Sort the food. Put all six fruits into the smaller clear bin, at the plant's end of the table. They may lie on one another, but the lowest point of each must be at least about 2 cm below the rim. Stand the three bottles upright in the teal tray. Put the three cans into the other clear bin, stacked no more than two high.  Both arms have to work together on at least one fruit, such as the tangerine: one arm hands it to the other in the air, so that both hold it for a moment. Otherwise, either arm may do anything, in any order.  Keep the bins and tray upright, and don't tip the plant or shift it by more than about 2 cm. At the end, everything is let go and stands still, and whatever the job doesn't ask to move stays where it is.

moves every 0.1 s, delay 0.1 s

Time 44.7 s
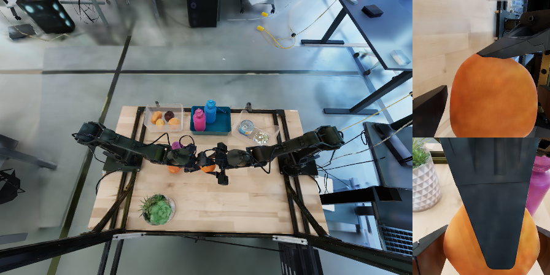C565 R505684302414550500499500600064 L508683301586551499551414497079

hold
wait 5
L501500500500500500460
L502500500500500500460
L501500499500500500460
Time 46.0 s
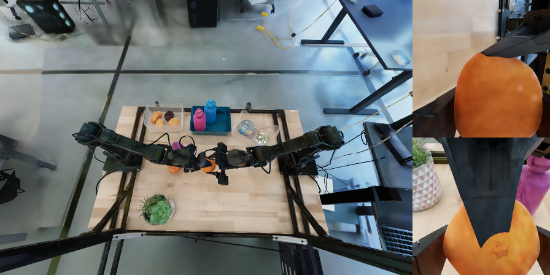C565 R505684301414550499499500600064 L508684301586552499552414497050

hold
hold
hold
R500500500500500500516 L488490500
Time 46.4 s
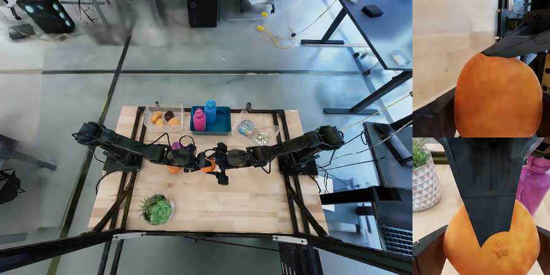C565 R505684301414550499499500600064 L508684301586551499551414497050

R500500500500500500516 L476482500500501500490
R515496500500500499514 L465471510509505504490
R529492500 L461466520519509508490
R514480509500501500500 L462474532530513512490
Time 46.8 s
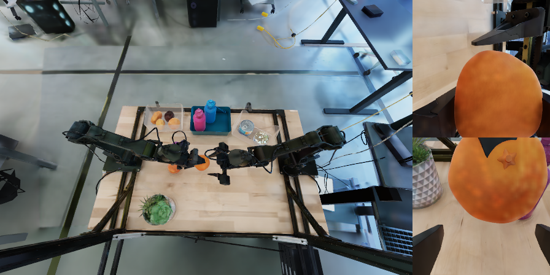C565 R509683301414551499499499600078 L499674304585553499553416489050

R496481520500502498500 L464485539535516514490
R468486529500503497500 L467492542535519516490
R449493532500503496500 L468493541533520518490
R439497533500502495500 L469494541531522520490
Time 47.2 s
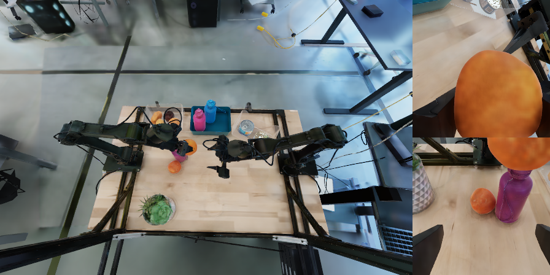C565 R504677310416554502502500600079 L485666320573568507558443442050

R440496534500502495500 L469493540530525520490
R448496529500501496500 L469498540527527521490
R456496525500501498500 L469503540525528522490
R469496517 L469511541521530522490
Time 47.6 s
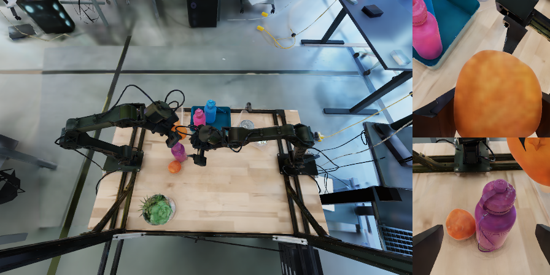C565 R482678323421561504505500600079 L473663337556582512541486410050

R478496512500501500500 L469517540518532522490
R489498506 L470524539514534521490
R496498502 L470528538511536521490
R499498500 L469533540506538519490
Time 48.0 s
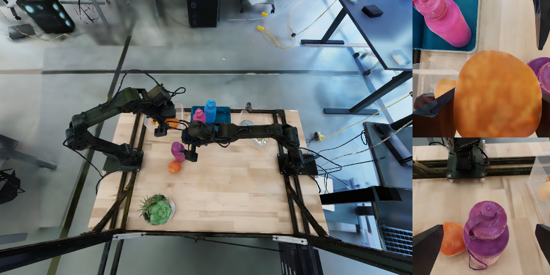C565 R474678326422562505506500600079 L461669353535593510496513401050

R499498500 L469534540503540517490
R499497500 L467536542499539513490
R499497500 L466538544496539510490
L471544538493537505490
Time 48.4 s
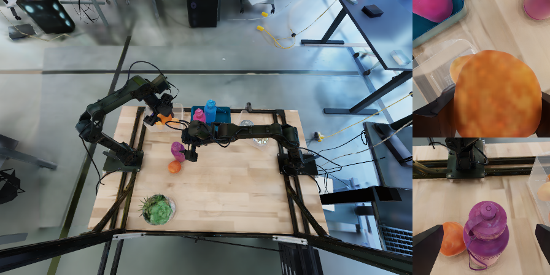C565 R474678326421562505506500600079 L449683370518598496443507418050

L478550529493536502490
L489543514495523500490
L496533505497511500490
L500517500499503500490
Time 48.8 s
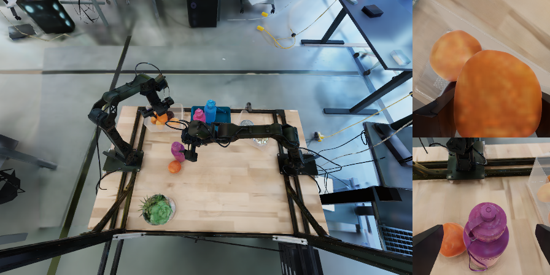C565 R474677326421561505506500600079 L441700379512598481415500447050

L500506499
hold
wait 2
R494511500500500500493 L500510499
R488519501500499500493 L500518500
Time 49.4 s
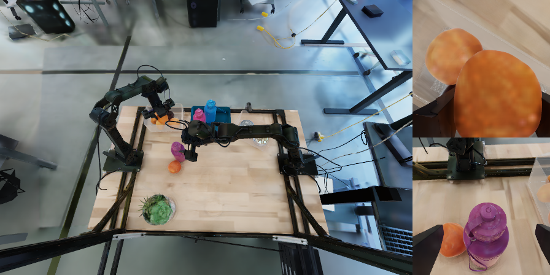C565 R474678326421561505506500600078 L441703379511597481415500448050

R482524501499500500495 L500523500
R479525501 L500522501
R482518501 L500517500
R487512501 L500513500
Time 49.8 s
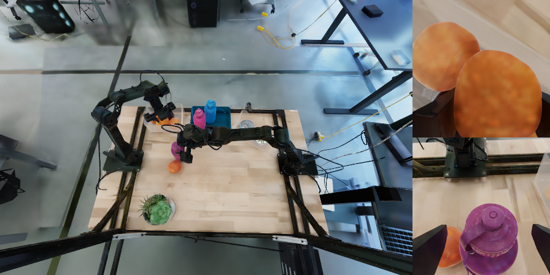C565 R467687327421561504505500600072 L441711379511597481415500448050

R493505501 L500506500
R498501501 L499503499
hold
hold
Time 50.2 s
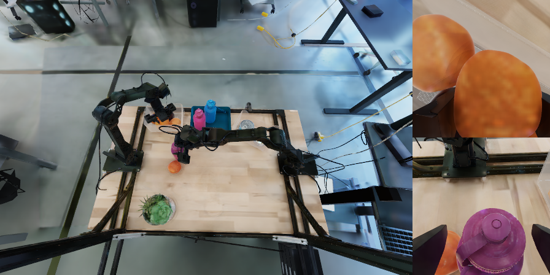C565 R465689327421561504505500600072 L441714379511597480415499448050

hold
hold
R500500499501500500460 L500500500500501500521
R500501499500500500460 L500500500500501500521
R500500501500500500460 L500484500500500500518
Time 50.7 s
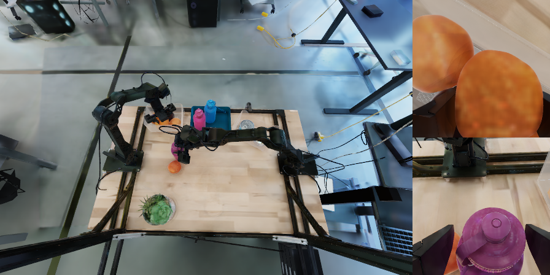C565 R465689327421561504506500600053 L441714379511597480414500448060

R500499500500500500460 L500469500
R500485505500501500460 L500453489506502496500
R501471510500501500460 L500446477512504493500
R517458515500502500490 L500450461518509490500
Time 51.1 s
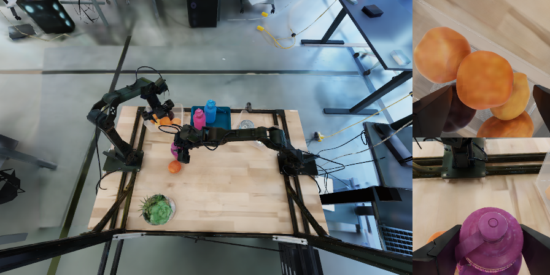C565 R465686328421562505506500600046 L441700376514598485414505450070

R533452517500504500490 L500458450520512488500
R547458518500505500490 L499464442517515489500
R553463519500505500490 L500463443515517489500
R556468519500505499490 L505470440509523494500
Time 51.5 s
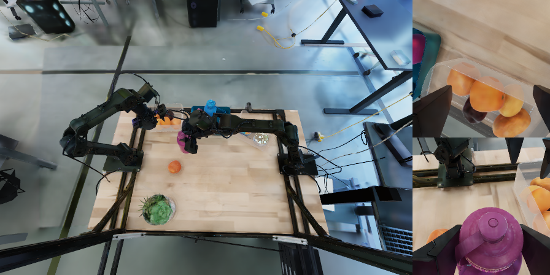C565 R478668335421561509511500599046 L442682357530595506409530470070

R556467520500506499490 L510477437506527499500
R556475527500508500490 L521495439502530508500
R555484534500510500490 L530511443500530515500
R548502544500513499490 L535521446501527523500
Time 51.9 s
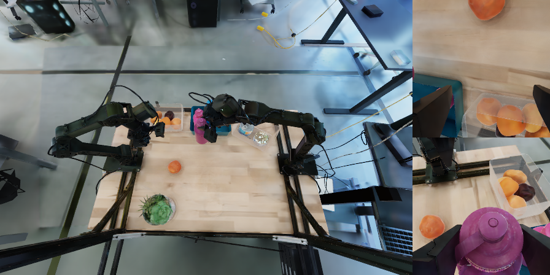C565 R500656345423561516521500598046 L447675332529596501405529508070

R541515551500514499490 L536524447503524528500
R537524554500515500490 L530532455505519529500
R537526555500515500490 L525542464506514529500
R530533545500513500490 L514547481505507520500
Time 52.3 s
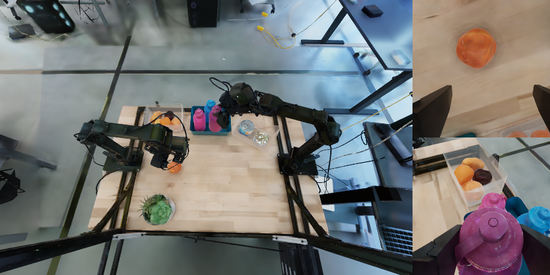C565 R517661365428562532540500591046 L461688312490600501408490539070

R524542536500510500490 L505546493503502511500
R512539519500505500490 L500535500501500504500
R504529507 L501526500
R500514500 L500512500
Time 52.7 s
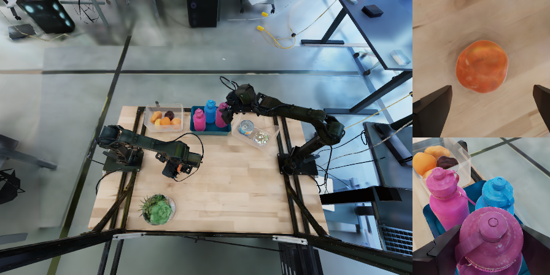C565 R525675378432562540551500586046 L463704309476597506412476541070

R500505500 L500504500
hold
hold
hold
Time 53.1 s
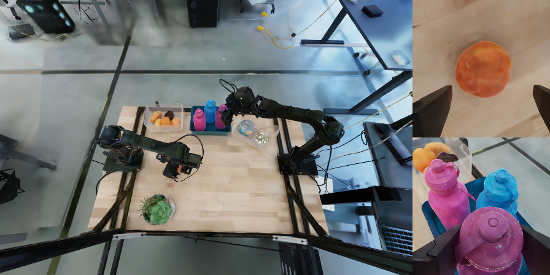C565 R525678377432562540551500586046 L463706309476597506412476542070

hold
R500509499 L499514500500500500509
R499518500 L497526500500501500509
R500523500 L496535501500501501506
R500522500 L496537501
R500518500 L495530501
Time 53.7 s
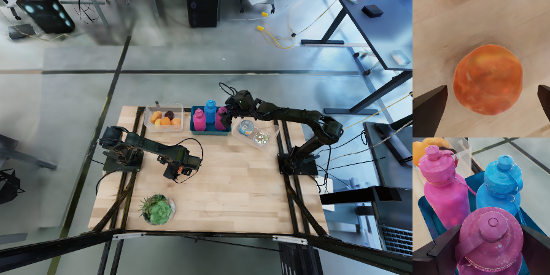C565 R525684377432562540551500586046 L462717309476597506412476542079

R500513500 L496522501
R500507500 L499510500
R500503500 L499504500
hold
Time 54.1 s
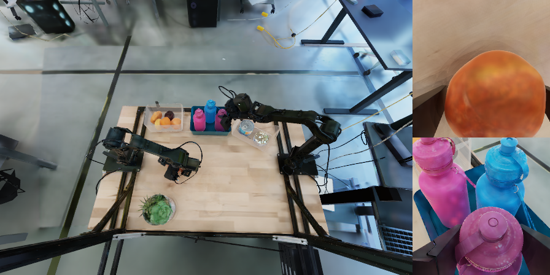C565 R525688377432562540551500586046 L460724309476597506412476542079

hold
R500500500500501500523 L500500500500500500460
R500500500500501500523 L500500500500500500460
R506492496500500500520 L500500500500500500460
